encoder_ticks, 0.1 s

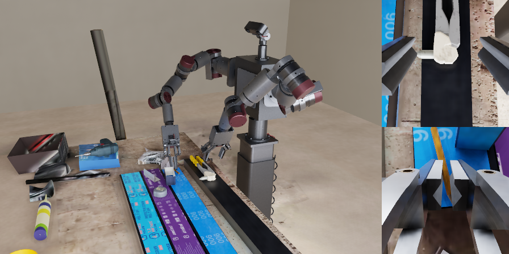R joints -7 108 -32 -15 147 47 -50, 453 111 66, 8 57 -82, 99 -14 0, 7. L joints -71 31 104 -127 33 -26 -100, 318 262 156, 0 -50 -87, -100 0 0, 61. Camera 938 1678 865, -32 -88 -34, -94 34 0
1967,3282,1686,1882,3724,2581,1485,7,1238,2398,3229,598,2428,1753,909,61

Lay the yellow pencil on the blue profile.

1969,3278,1683,1867,3720,2568,1498,20,1238,2398,3229,598,2428,1753,909,62
